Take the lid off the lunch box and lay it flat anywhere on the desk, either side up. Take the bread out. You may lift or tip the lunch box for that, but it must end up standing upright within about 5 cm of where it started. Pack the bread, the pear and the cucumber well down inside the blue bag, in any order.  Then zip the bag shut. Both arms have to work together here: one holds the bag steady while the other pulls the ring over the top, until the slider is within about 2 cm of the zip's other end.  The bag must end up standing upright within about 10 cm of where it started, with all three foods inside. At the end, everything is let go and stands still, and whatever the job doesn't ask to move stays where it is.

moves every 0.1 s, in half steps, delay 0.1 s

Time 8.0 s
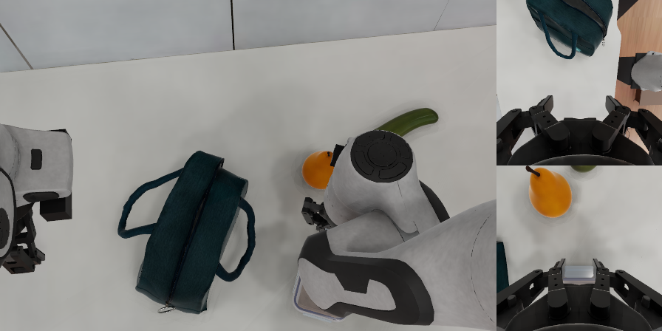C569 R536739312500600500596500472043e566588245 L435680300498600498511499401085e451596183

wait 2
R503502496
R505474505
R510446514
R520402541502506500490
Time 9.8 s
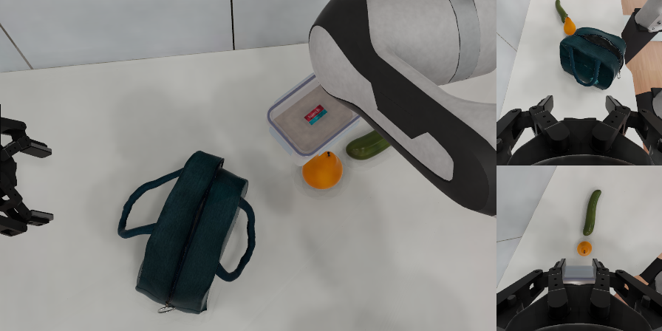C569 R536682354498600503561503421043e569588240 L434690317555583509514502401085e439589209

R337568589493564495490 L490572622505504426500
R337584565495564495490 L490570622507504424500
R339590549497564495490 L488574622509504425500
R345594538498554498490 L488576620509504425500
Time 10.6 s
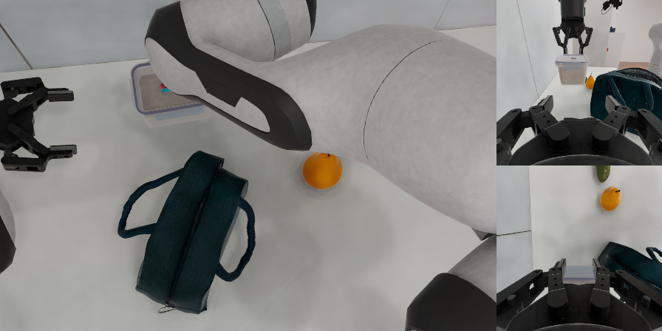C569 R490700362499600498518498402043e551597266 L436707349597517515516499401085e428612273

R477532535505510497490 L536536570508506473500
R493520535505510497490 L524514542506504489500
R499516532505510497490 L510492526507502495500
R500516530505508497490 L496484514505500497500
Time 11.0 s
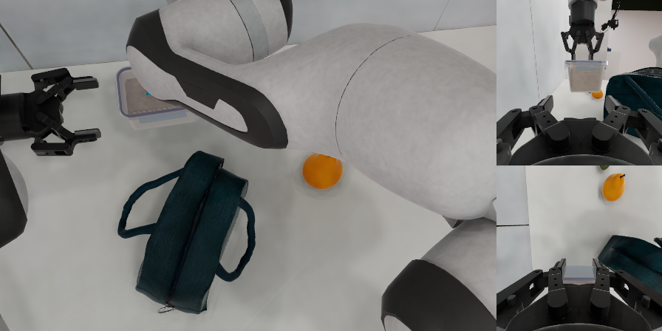C569 R486703362499600498517498401043e548599269 L442715358599502513513498401085e423626285

R500518528505508497490 L493486507
R502520529505508497490 L493490503
R502520529505508497490 L493490503
R502520529505508497490 L493490503
R502520529505508497490 L493490503
R502520529505508497490 L493490503
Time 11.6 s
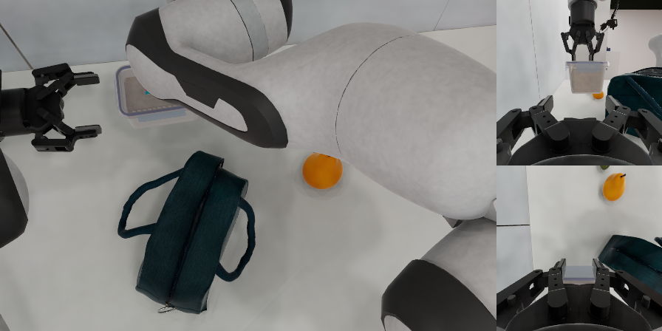C569 R485703363499600498516498401043e548599269 L442714359599502512512499401085e423627285

R502518527505508497490 L493490503
R501516520503504496490 L493492503
R498510512 L496496501
R497504508
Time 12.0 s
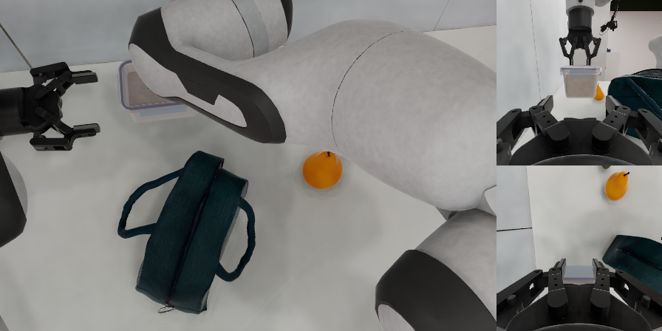C569 R486705365499600499513499401043e547600270 L441713359599500513513500401085e423627285

R497500506
hold
hold
hold
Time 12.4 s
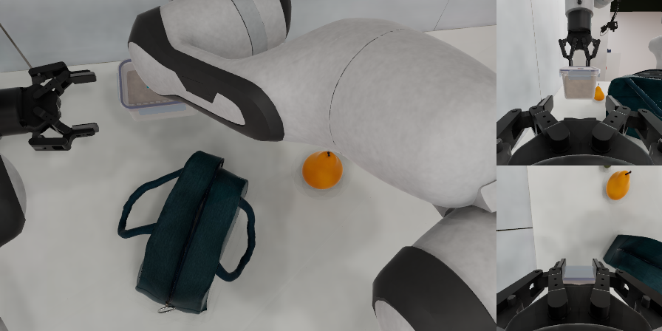C569 R486705366499600499513499401043e547601271 L441713359599500513513500401085e423627285

hold
hold
hold
hold
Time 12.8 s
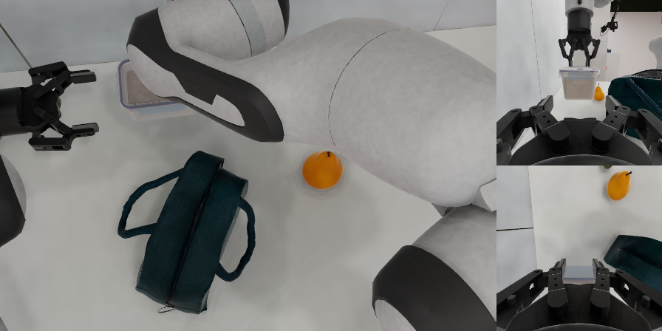C569 R485705366500600500513500401043e547601271 L441713359599500513513500401085e423627285

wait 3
L527500506
L553498510
L585500515
L607502514
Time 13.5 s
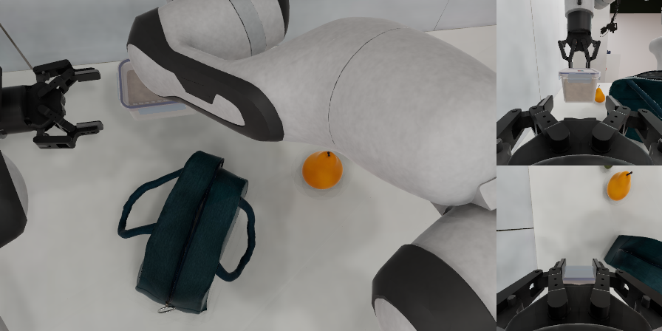C569 R485705366500600500513500401043e547601271 L446712361599498513513500401085e425627285

L598504510
L578500506499498506500
L543496498499496506500
L515494496499494506500
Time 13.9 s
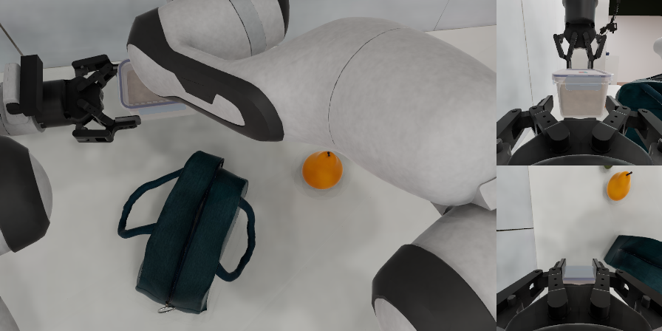C569 R485705366500600499513499401043e547601271 L458713363599497511511500401085e429626286

L501496496499494506460
L497496495499494506460
L497498495499496506460
R497502493 L498498498499496506460
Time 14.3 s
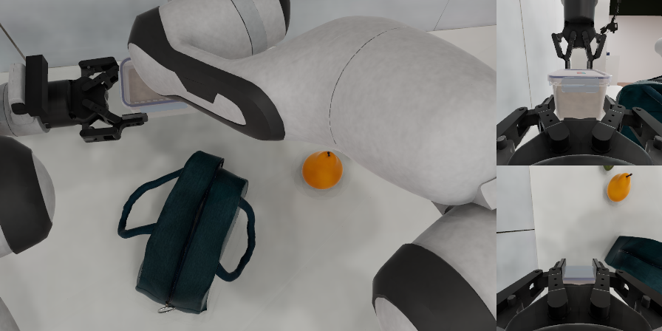C569 R486705367501600500513500401043e547601271 L460713363599497511511500401074e430625286

R497502493 L498498498499496506460
R497502493 L498498498499496506460
R497502493 L498498498499496506490
R497502493 L498498498499496506490
R497502493 L498498498499496506490
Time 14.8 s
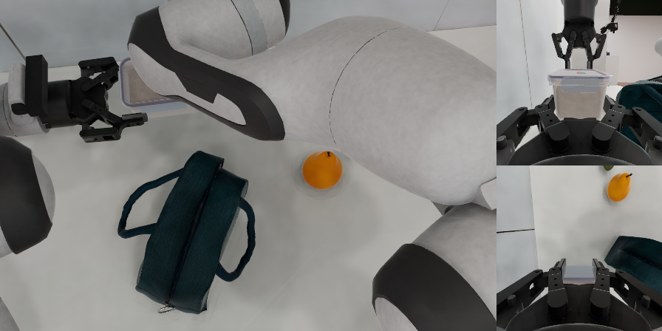C569 R486705367501600500513500401043e547601271 L460713362599497512512500401074e430625285

R497502493 L498498500499496506490
R499502496 L500498500
R499502496
R499502496
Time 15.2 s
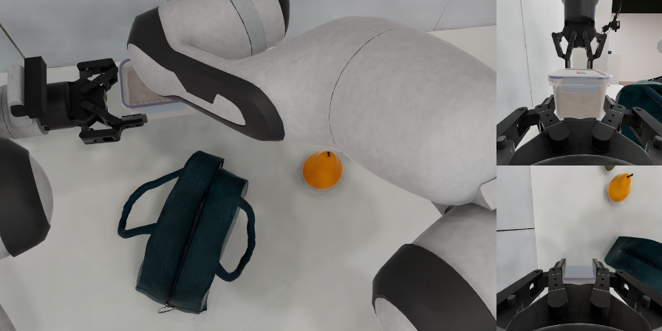C569 R486705367501600500514500401043e547601271 L459713362599499513513499401074e430623284

R499502496
R499502496
R499502496
R499502496 L501498504
R499502496 L501498504
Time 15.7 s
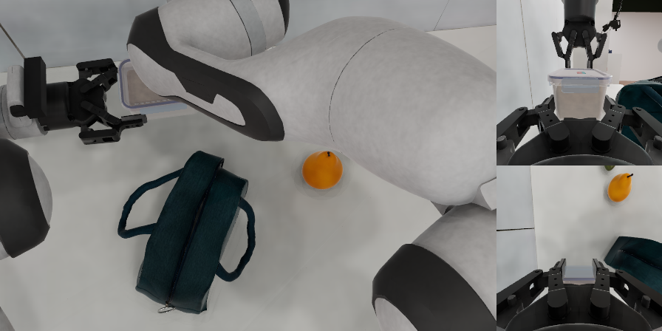C569 R486705367501600500514500401043e547601271 L459713362599500514514499401074e430623284

R499502496 L501498504
R499502496 L501500504
R499502496 L501500504
R499502496 L501500504
R499502496 L501500504
R499496496501502496490 L501500504
R499488496501502494490 L501500504
R499476496502502486490 L501500504
R497466495503502480490 L501498504
R500450498504502476490 L501498504
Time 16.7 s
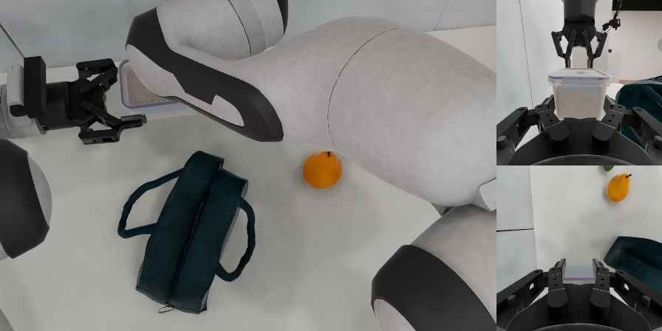C569 R486704366502600500514499401043e547601271 L459712362599500513513499401074e430622284

R504440501504500474490 L501500504
R535428507503498480490 L501502504
R570418519504490486490 L501506504
R626422535506488489490 L499510496486500496490
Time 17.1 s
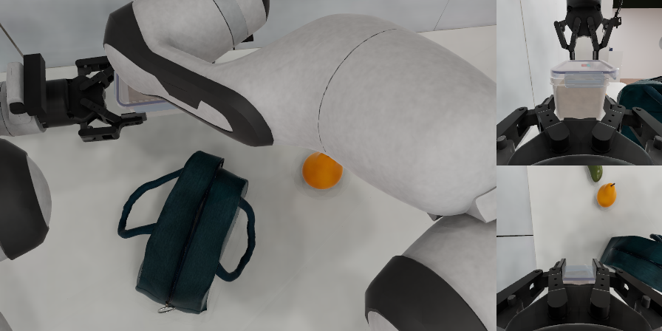C569 R486698364511599498508497400043e546600270 L459712363599502514514500401074e430622283

R673426546508488489490 L496518489475500494490
R703452548508484489490 L490526488453498493490
R714478542506484489490 L488532486434496492490
R681538535506484489490 L486536484422494492490
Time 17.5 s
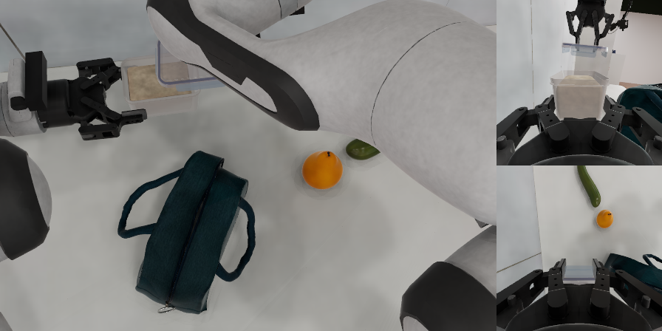C569 R510690369514599498505497400043e552597266 L459714363599504516517480403074e430622283

R645590534505482491490 L485536482418492492490
R585638527506480489490 L483536479416492492490
R543664523506480489490 L483536479416492492490
R509678524506480489490 L483534479416494492490
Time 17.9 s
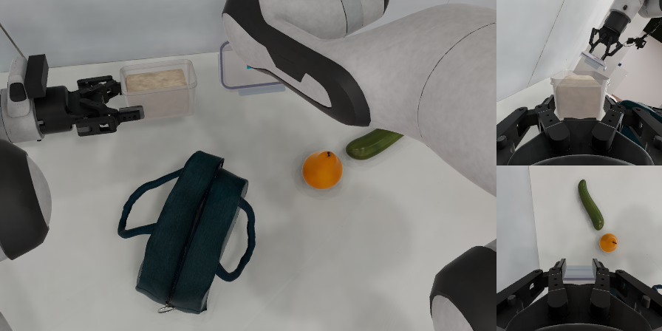C569 R525703371515599499505498400043e556597267 L457719363598508519521445419074e430622283

R494680529506482489490 L485536478416494494490
R489680531506484489490 L487536476416496494490
R487678532506486489490 L488540474416498494490
R493648531505486491490 L488542472414500493490
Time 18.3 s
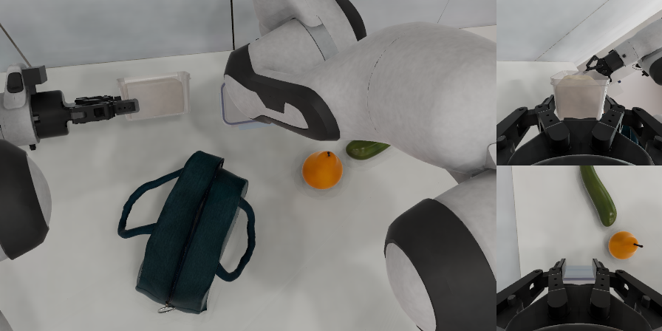C569 R523731370518598499507498400043e550604278 L454722363597513521522415452074e430622283

R499618534505486493490 L488544470414500495490
R504572539507486495490 L488544472414500495490
R508536544507486495490 L488544474414500493490
R510510542507486495490 L489542478414498491490
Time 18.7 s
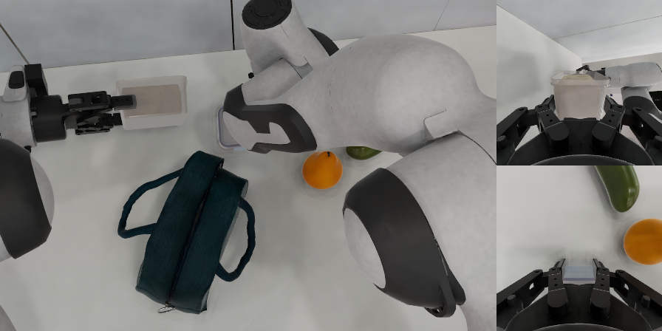C569 R521751369518598498507497400043e545612286 L453727362596519519520402500074e431622284

R510502540507486493490 L491542480417498490490
R512500538507486493490 L492540483417496490490
R513500536507486495490 L494538483419496488490
R511500536505486495490 L494534483433500490490
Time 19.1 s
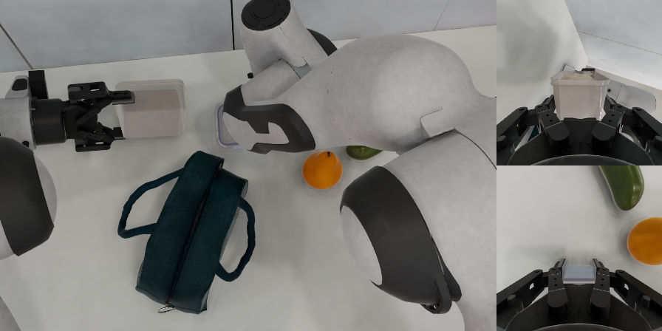C569 R521751370519598499507497400043e545613287 L452730361596521518512408538074e431624285

R511500536505486495490 L494530483449502492490
R511500536505486495490 L496524483468506495490
R511502536505486495490 L496520483482508497490
R513502536505486495490 L497500477484508498490
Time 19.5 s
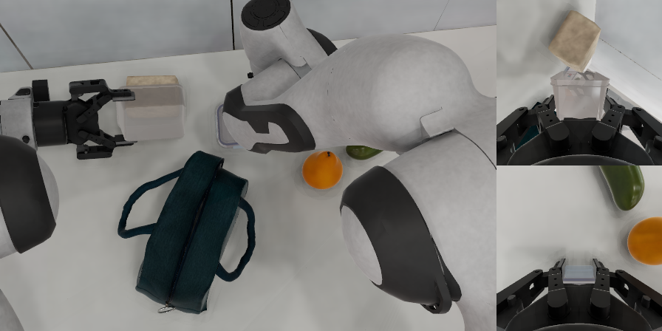C569 R521751370519598499507498400043e545613287 L452732361596521518506420560074e431625286

R512502530505488495490 L496484473480508497490
R510502526505488497490 L497454463470506496490
R511502524503488496490 L501426456462504494490
R511502524503488496490 L503422452467504493490
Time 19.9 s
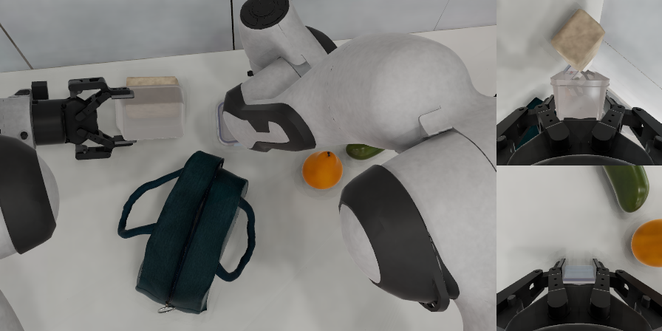C569 R522751371519598500508498400043e545614287 L452729361596522517504429570074e431623284

R509502524503488496490 L504428448473504494490
R511502524503488496490 L505452450483506493490
R511502522503488496490 L505476456489506494490
R511502522503488496490 L504492460493508495490
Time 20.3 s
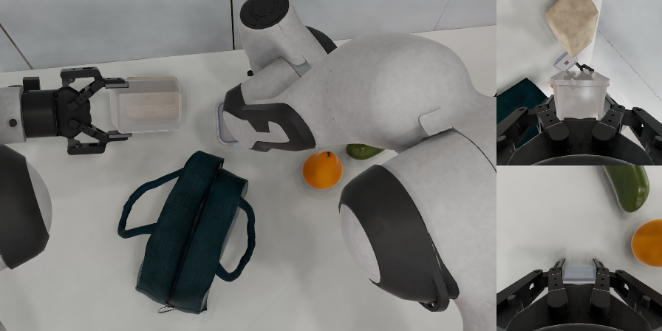C569 R522751371519598500508498400043e545614287 L452720359596522517502435576074e432617280

R511502522503488496490 L501500464495510495490
R511502522503488496490 L501502468496510497490
R511502522503488496490 L500500470496510497490
R509504520503490496490 L500500470496510497490
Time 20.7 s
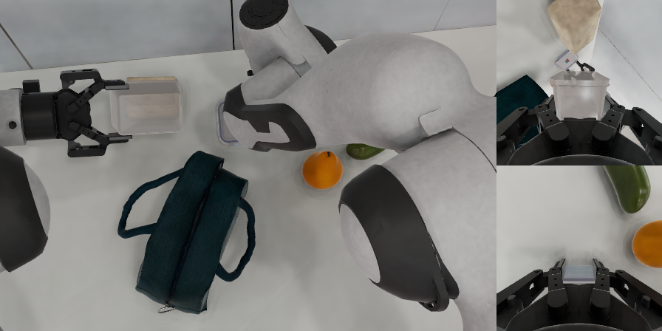C569 R522750372521598501510499400043e545614287 L452720358596522517501436577074e432616279

R506504515502492498490 L500500470496510497490
R505506509 L500500470496510497490
R503504505 L500500470496510497490
R503504505 L500498476497508495490
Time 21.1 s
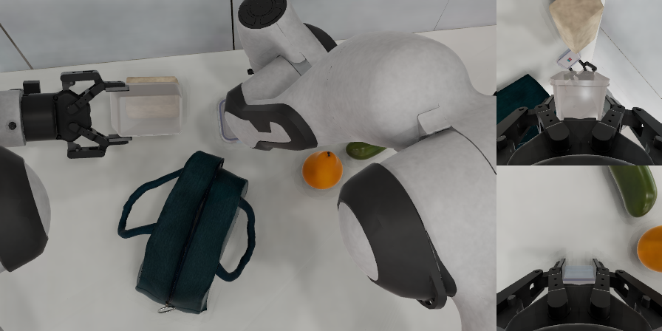C569 R522751374521598502512500401043e545614288 L452720356596522515503437577074e432616279

R504504503 L500498486
R504504503 L499500494
R504504503
R504504503
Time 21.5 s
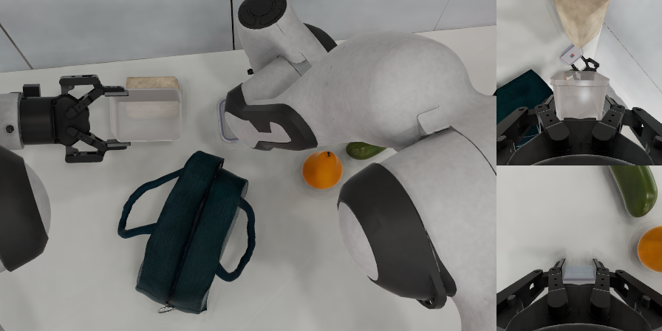C569 R522751374521598502512500401043e545614288 L452719355597521513503437578074e432616279

R504504503
R504504503 L500504500
R504504501 L500504500
R504502501 L500504502
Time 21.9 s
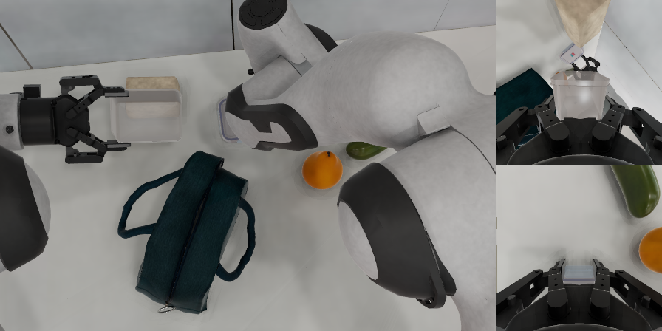C569 R522751374521598503513500401043e545614288 L452719354597521513503437578074e432616279

L500504502
L500504502
L500504502
L500504502
R500502498498500500515 L501504504514502502490
R500502498498500500515 L501502506530504504490
R500502498498500500515 L505502509554506506490
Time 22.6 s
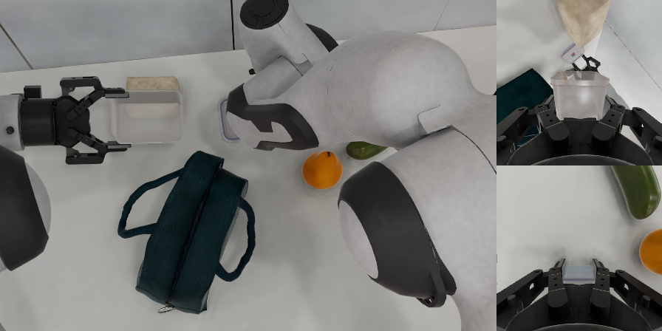C569 R523751374521598503513500401045e545614288 L453719354597521513504436577074e432616280

R498500500498500500511 L506502513572506507490
R498496502 L510502516582506508490
R496492501 L511504518588504507490
R496492501 L511504520588502505490
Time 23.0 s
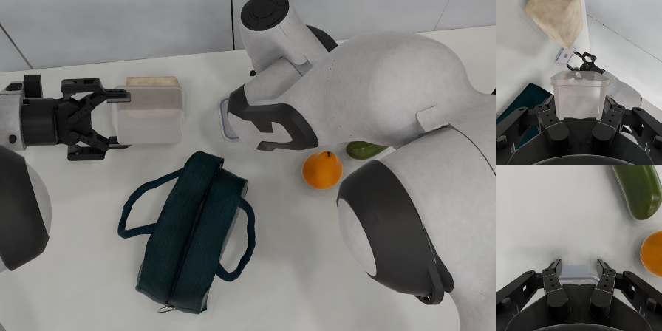C569 R523752374521598502513499401058e545615289 L453719354597520513511415552074e432616280

R496492499 L509504520590502505490
R496492499 L505504521590500505490
R496492499 L503502523590500503490
R496492499 L503500523590500503490
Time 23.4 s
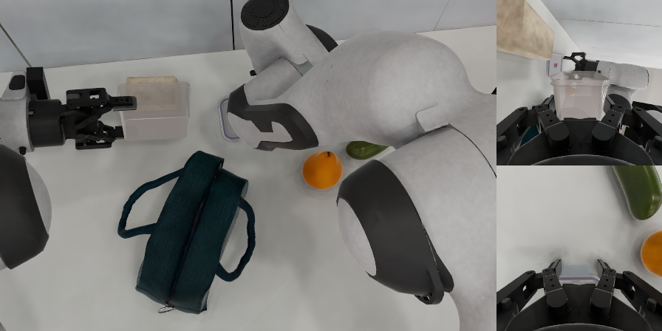C569 R523752374521598502513499401058e545615289 L456720356597516516515401504074e431618280

R496492499 L503500523590500503490
R496492499 L505498523590502503490
R496492497 L504496525590502503490
R493464495499502504500 L504494527591502501490
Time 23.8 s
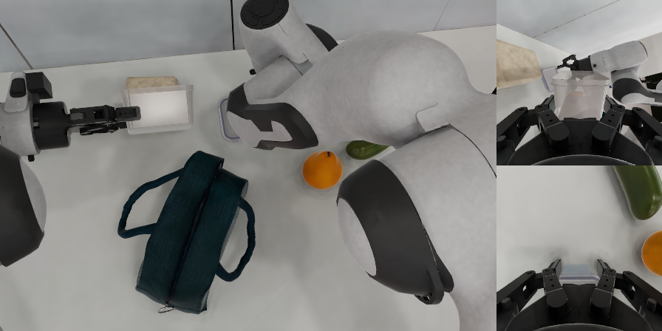C569 R523752375521598503513500401058e545615289 L457721356598513517518408466074e430619281

R489434492499500506500 L502494529591502501490
R467386479499500520500 L502494529591504501490
R446344466499500532500 L502494529591504501490
R421326448500500542486 L502494529591504501490
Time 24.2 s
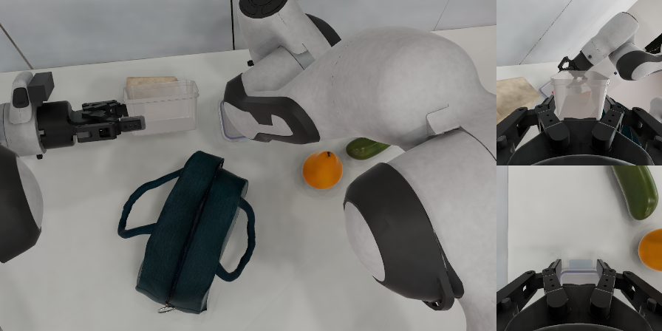C569 R519742376516599503514501401058e548610284 L458721357598508516517436425074e428621283

R409324430499500546486 L502496529591504501490
R398342414499500546476 L502496527591504501490
R389362405499500546489 L502496527589504501490
R379384403497500546487 L499496522575504501490
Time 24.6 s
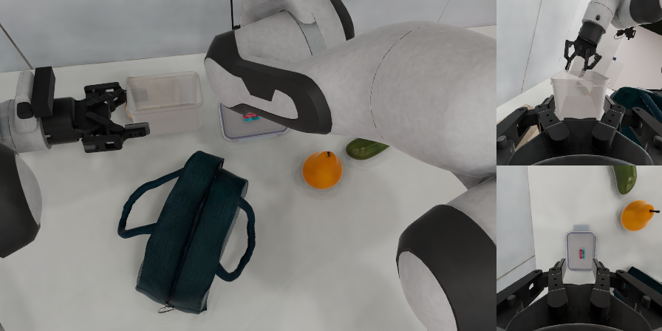C569 R505719372495600505515505401039e553601274 L460721359599504515515470406074e427624284

R373398402497500544500 L497494520559504501490
R374442408499500536500 L496494516538502500490
R377480415500502528500 L494494511525500498490
R410536440499502518500 L493494509515500496490
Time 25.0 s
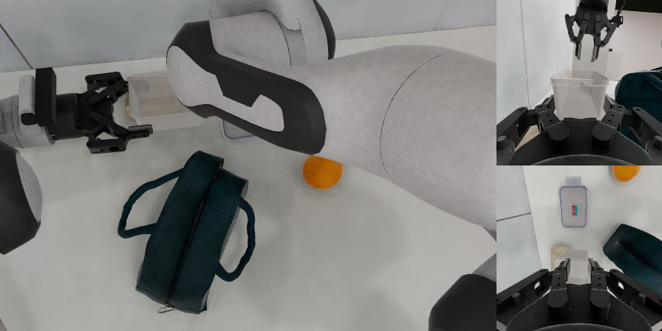C569 R484703360474597504515508401031e554596265 L460721361599502513513494401074e426626285

R439576461499504510500 L493494507510500498490
R466584481499506506500 L493494507510498498490
R477578493497508506500 L493494507510498498490
R484550496497508506500 L493494507510498498490
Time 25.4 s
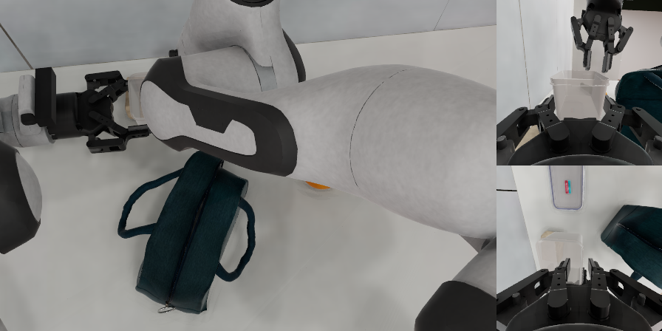C569 R474711355471596504516509402031e552597266 L460721361599502513513496401074e426626286

R487526494499506506500 L495494507509498497490
R487506494499506506470 L495494507509498497490
R487496492499506506470 L495494507509498497490
R487496492499504506470 L495494507509498497490
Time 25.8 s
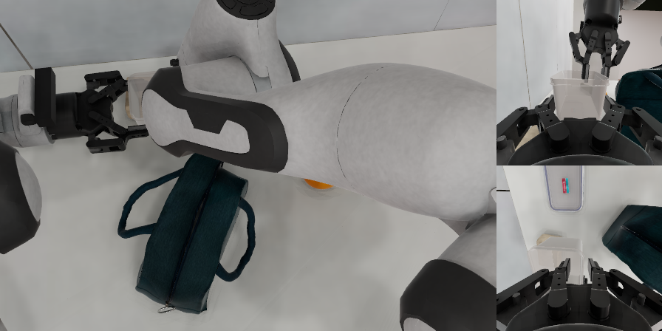C569 R474716355471596503515508402022e550599269 L460721361599502513513496401074e426626286

R489498492499504504485 L495494507509498497490
R490496497501506504500 L497496504507500497490
R490496497501506504500 L500496502507500497490
R491498495501506504500
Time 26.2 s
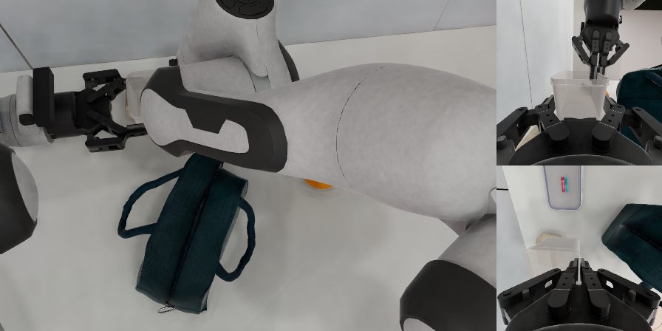C569 R473716355471596503515508401003e550599269 L460721362599501514514498401074e425627285

R491498495501504504497
R491498495501504504497
R491498495501506504497
R491498495499504504497
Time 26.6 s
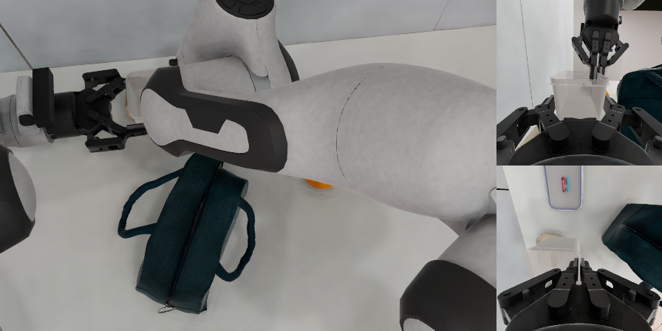C569 R473716355470595503515508402003e550599269 L460720362599500514514499401074e425627285

R493498495499504504497
R493498493499504504497
R493500493499504504497
R493500493499504504497
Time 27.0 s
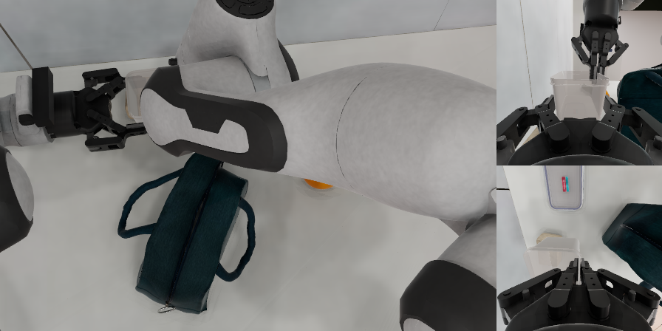C569 R473716355470595503515508402003e550599269 L459720362599500514514499401074e424627285

R493500493499504504497
R493500493499504504497
R493500493499504504497
R493500493499504504497
R493500493
R495498493
R497498495
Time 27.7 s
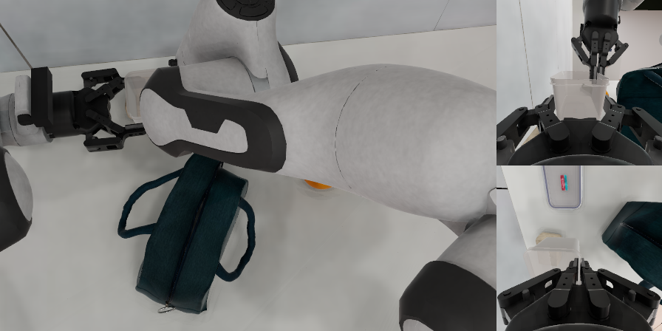C569 R473716355469595503514508401004e550599269 L459720362599500513513500401074e424627285

R497498495 L504498503
R499496496 L506498503
R499496496 L506498503
R499496496 L506498503
R499496496 L506498503
R499496496 L506498503
R497496495 L506498503
R496496497 L504500503
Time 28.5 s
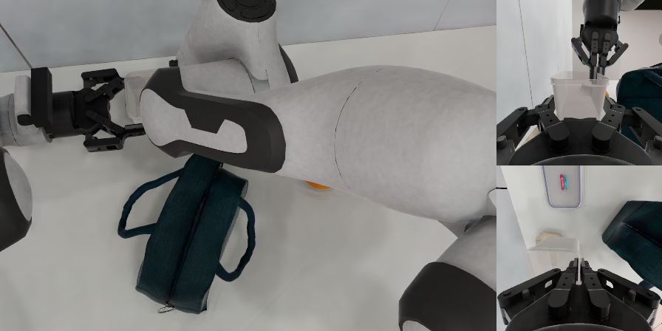C569 R473716355469595503514508401004e550598269 L459720362599500513513500401074e424627285

R496498497
R494498497
R494498497
R494498497 L502500502500498500514
R494498497 L502500502500498500511
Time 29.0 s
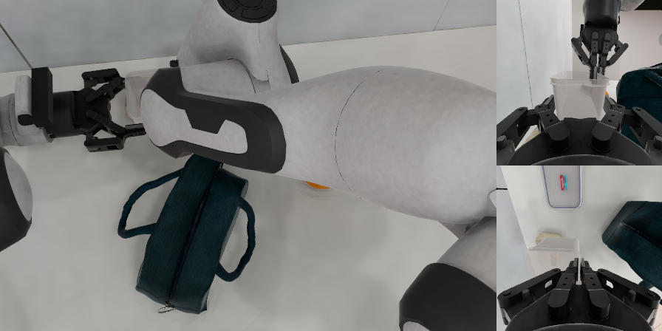C569 R473716355469595504514508401004e550598268 L459720362599500513513500401074e424627285

R494498497 L502500502500498500511
R496498497 L502500502498498500507
R506498503 L491504503
R511500506 L486506502496496501500
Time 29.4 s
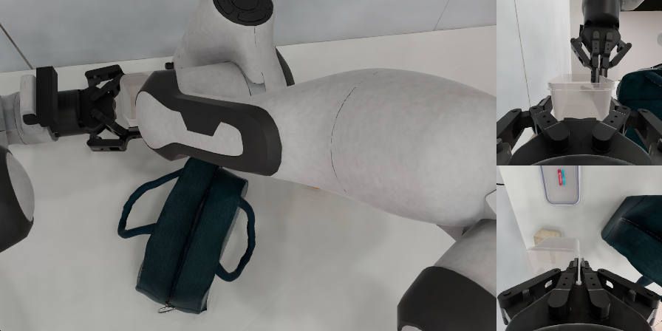C569 R471716354468595503514508401003e550598268 L462719362599499512512502401085e424627285

R511500506 L484506502495496503500
R511500506 L484506502495496503500
R511500506 L484506502495496503500
R511500506 L484506502495496503500
R511500506 L484506502495496503500
R541492510 L454506497496496501500
R569484514 L426506493496496501500
